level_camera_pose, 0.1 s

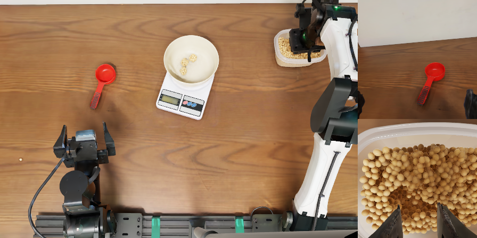R 368 817 510, 5 96 27, 100 -7 5, 28. L -245 727 217, -17 13 98, 97 17 15, 90. Camera 905, -1 95 32, 100 1 0
R592704378505596527600493505028 L439682304483513598597517515090

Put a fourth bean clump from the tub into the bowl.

R593705377506596527600493504029
